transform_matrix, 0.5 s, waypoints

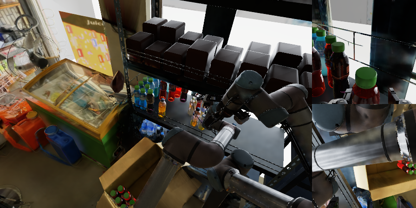R 171 -201 435, 26 -5 -96, 12 99 -1, 88. L 472 -569 220, 72 -55 -42, -60 -80 1, 57. Camera -67 361 1055, 56 -48 -67, -65 -76 0
right matrix: -0.956 0.124 0.264 0.171 0.116 0.992 -0.045 -0.201 -0.268 -0.012 -0.963 0.435; gripper: 0.088
left matrix: 0.341 -0.600 0.724 0.472 -0.246 -0.800 -0.547 -0.569 0.907 0.008 -0.421 0.220; gripper: 0.057

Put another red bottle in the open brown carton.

right matrix: -0.956 0.129 0.264 0.171 0.122 0.992 -0.041 -0.201 -0.267 -0.007 -0.964 0.434
left matrix: 0.332 -0.614 0.716 0.518 -0.292 -0.789 -0.541 -0.599 0.897 -0.029 -0.441 0.213; gripper: 0.018
